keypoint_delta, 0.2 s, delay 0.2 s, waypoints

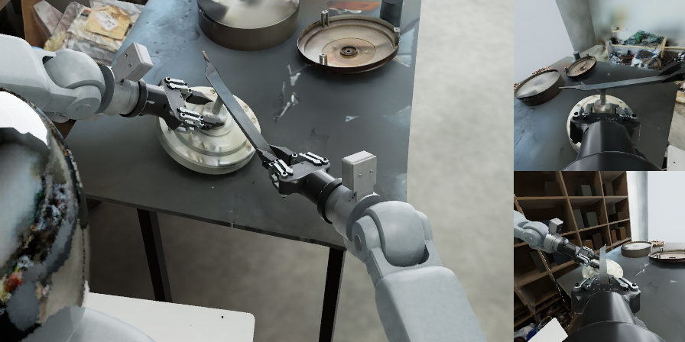R 9 901 815, -56 27 78, 83 20 52, 22. L -80 939 939, 68 61 40, 36 19 -91, 46. Camera 1033, 0 76 65, 100 1 0

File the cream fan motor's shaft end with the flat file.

R469496554519499514483490492 L501500499483491542515509459
